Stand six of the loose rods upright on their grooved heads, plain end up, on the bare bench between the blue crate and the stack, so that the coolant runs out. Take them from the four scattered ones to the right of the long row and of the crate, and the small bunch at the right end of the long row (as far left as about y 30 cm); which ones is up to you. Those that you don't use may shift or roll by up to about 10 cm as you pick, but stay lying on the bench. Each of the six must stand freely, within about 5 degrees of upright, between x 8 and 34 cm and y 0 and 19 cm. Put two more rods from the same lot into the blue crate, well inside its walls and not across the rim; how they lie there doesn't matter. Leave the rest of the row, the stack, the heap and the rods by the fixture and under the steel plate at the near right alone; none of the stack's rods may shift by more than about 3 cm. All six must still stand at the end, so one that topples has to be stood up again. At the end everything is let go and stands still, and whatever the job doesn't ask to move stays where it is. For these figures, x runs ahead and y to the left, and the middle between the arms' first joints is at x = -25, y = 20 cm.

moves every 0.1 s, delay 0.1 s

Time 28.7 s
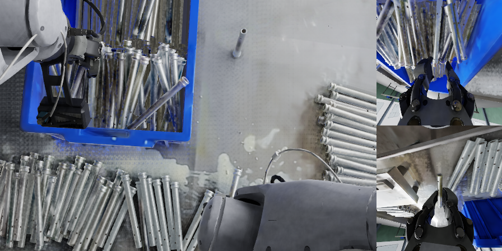C581 R517735251497600506404495527010e571612245 L457710314514599508401514506028e414603252

R514472515496513514491 L503476483500500500493
R515474518496513514491e544496468 L505479475499500500493
R514480520497513513491e535500473 L507487468499500500494
R513485522498512512491 L507493465499499501500
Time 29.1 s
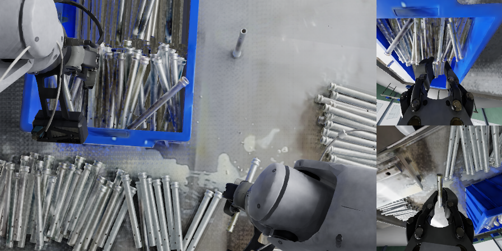C581 R522724257478597501413479545010e590610234 L459701305513599507401513504021e412596246

R510489518498509510491 L507497469
R509490518497509510491 L507498470
R510490519497509510491 L507499467499500500500
R511491520498509510491 L507500465
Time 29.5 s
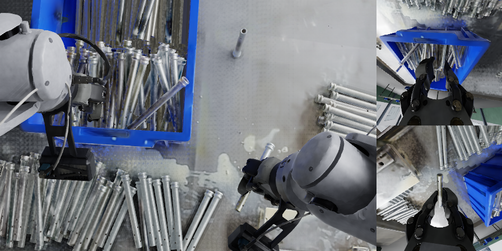C581 R525720263466594500422472555010e599613228 L461701293512599506401512503021e410593242

R510491520498509510491 L507500466499499501500e490498493
R510492520497509510491 L507501464e490499494
R510493520497509510491 L509501465498500500500
R510495521497509511491 L510503466
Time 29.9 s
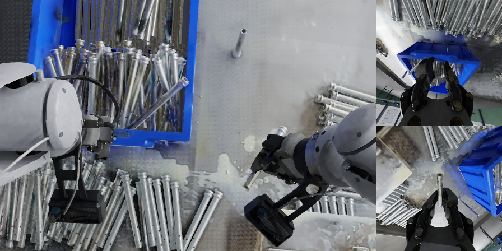C581 R528717271454589501433464565010e604617224 L464701279511599504401511501021e406591238

R509498523497510511491 L512505467499500500500
R508500521497509509491 L510505470
R507501521497509510491 L514509473499500501500
R507501525496510512491 L519513474498499502500e527495507
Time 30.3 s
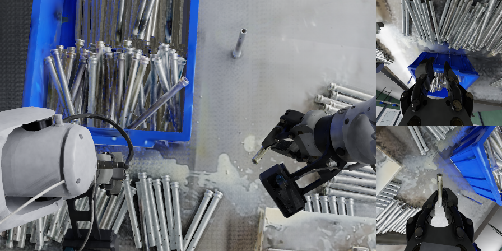C581 R531716279442581503447460575010e607622224 L468703267511599503401511500021e408590238

R506502520497508510491 L515513478e527495506
R505502521497509510491 L516516484
R505501524496510512491 L522520484499500501500
R506501521498508509491 L518517485
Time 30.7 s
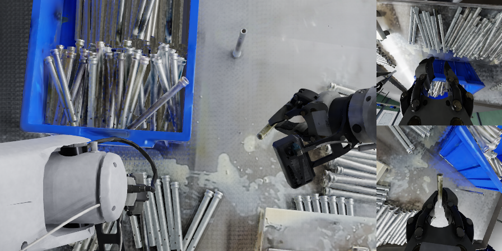C581 R532716288431572507464457583010e608627226 L476709260509600501400509498021e417590241

R506502523497509510491 L519517489498500501500
R506501528496511513491 L524521489498499502500
R506503520498507508491 L517515491
R505503519498507509491 L515513492498500501500
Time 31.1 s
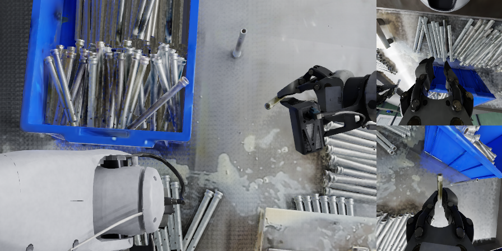C581 R535717298423562513481458589010e608633229 L484716255507600498400507497021e428593247

R505500526496510513491 L519516493
R508503528495513514491 L520518490498499501500
R506503525495513514491e500525505 L518516490497499501500
R505503522496512514491e501525503 L516514493498499501500
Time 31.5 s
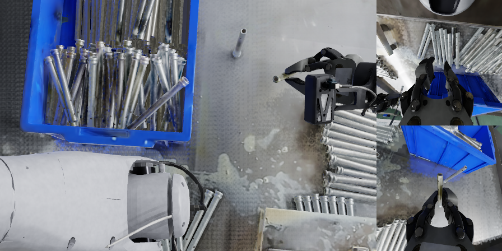C581 R537717308416550522502462593010e607639232 L490722252506600496400506495021e436598251

R506501520496512515491 L514513494498499501500
R505502517495513515491 L510513495498499501500
R504501515496513514491 L508512496498499501500
R502501508498507509491 L504507498
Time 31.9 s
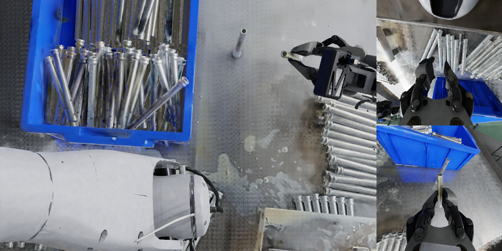C581 R538717316413535534525472593010e607647233 L495726250505600493400504493021e442602254

R501501507497507509491 L502507499499499501500
R500500509497510512491 L502509499498499501500
R499502505498507509491 L501508499
R498503503497507509491 L500507499499499501500
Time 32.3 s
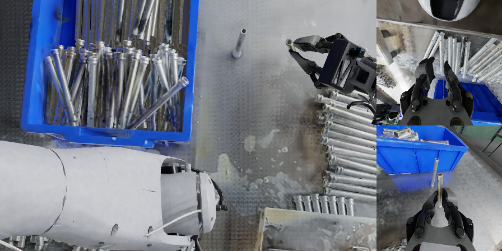C581 R539718320413525543539480590010e607652233 L496729250504600491400503492021e445604255

R496500505497509510491 L500507499499499501500e508503500
R496502503497508509491 L501506500499499501500
R496503502497508510491 L501505500498499501500
R497502503497510513491 L501505500
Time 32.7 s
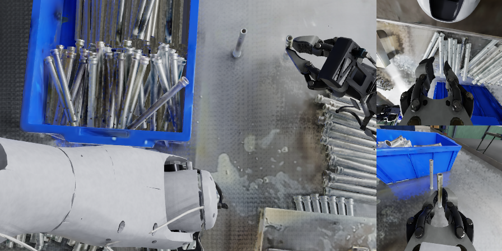C581 R538719322416516552551490585010e607655232 L496731250503599489401502490021e447605255

R497501500498506509491 L500505500
R497501500498504505491 L500503499499500501500
R498498503499504505491 L501503499
R498499501500502503491 L501502499
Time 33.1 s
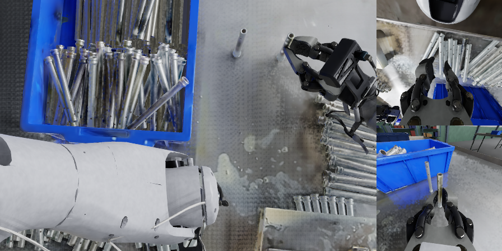C581 R537719323420510559559499581010e608658231 L496732250502599488401501490021e447606256

Re502505496
R499497501e502503497
R500498500
R500498500
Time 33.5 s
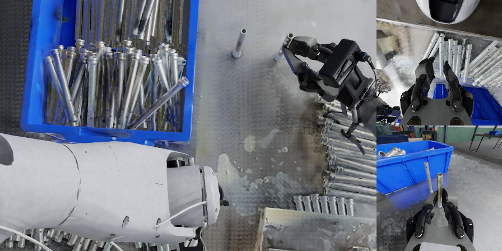C581 R537720323420509560560500580010e608660230 L496733250502599488401501490021e447607256

R499497501
R500498501
hold
hold
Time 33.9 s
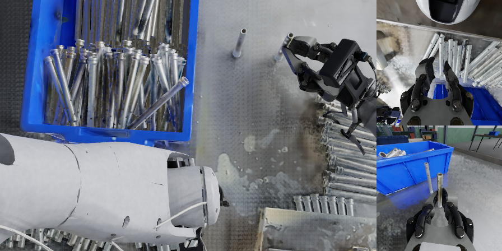C581 R537719323420508560560500580010e608660230 L496733250502599487401501490021e447607256

hold
hold
R500503499
R500505500
R500506500
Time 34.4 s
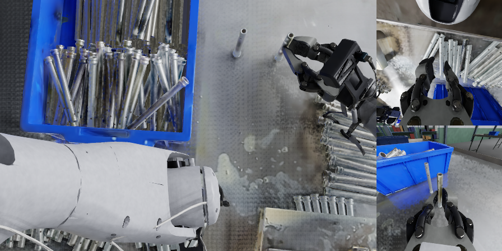C581 R537719323420508560560500580010e608660230 L496733250502599488401501490021e447607256

R499506500
R499506500
R499506500
R499506500
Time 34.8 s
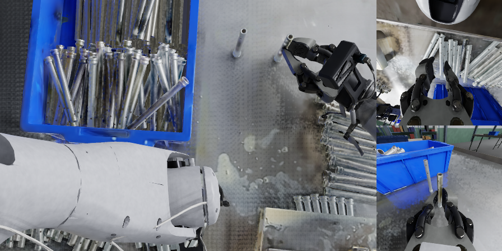C581 R537721323420507560560500580010e607661231 L496733250502599488401501490021e447607256

R500500500
R500500500500500500491
hold
hold
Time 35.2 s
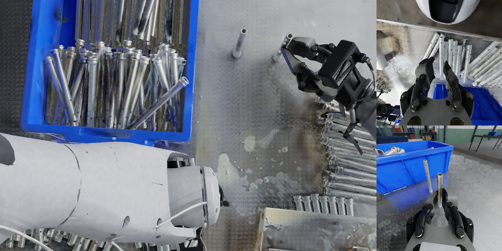C581 R537721323420507560560500580010e607661231 L496733250502599488401501490021e447607256

hold
hold
L500504501
L500508502500502500500
L499507501
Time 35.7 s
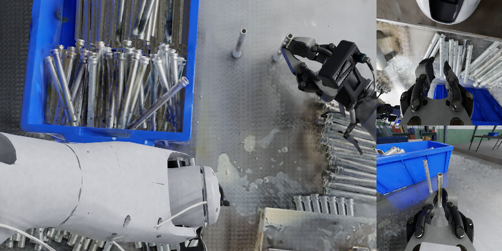C581 R537721323420507560560500580010e607662231 L496734250502599488400501490021e448608256

L500507499
L500508500
L499506500
L499504500
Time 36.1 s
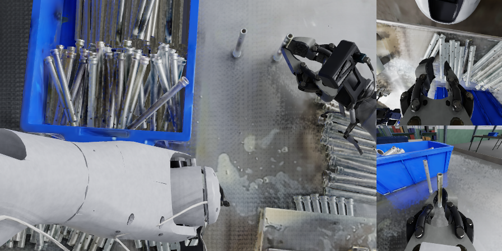C581 R537721323420507560560500580010e607662231 L496737250502599487400501491021e449610257

L499504500
L500504501
L500504501
L500505500
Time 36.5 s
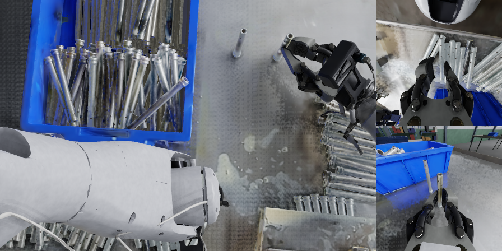C581 R537721323420507560560500580010e607662231 L496738250502599487400501491021e449611258

L500506500
L500506500e497509505
L500504501500500500480e496507505
L500501500500500500480
